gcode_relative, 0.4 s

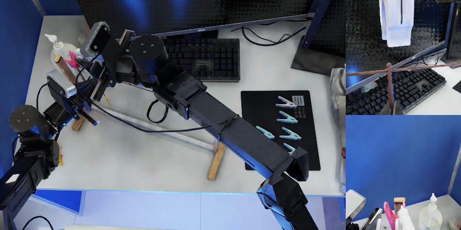R 395 233 349, 30 94 -13, 95 -31 -1, 16. L 395 235 243, 78 -62 -1, -62 -78 2, 2. Camera 7 -19 987, 38 8 -92, 5 -100 -6

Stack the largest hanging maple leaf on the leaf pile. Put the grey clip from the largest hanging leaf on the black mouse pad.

T1 G91 G1 X10.8 Y-40.7 Z0.9 A-6.5 B2.0 C-0.2 S0.0
T2 G91 G1 X-5.3 Y-4.5 Z-16.7 A0.1 B-0.1 C-0.2 S0.0
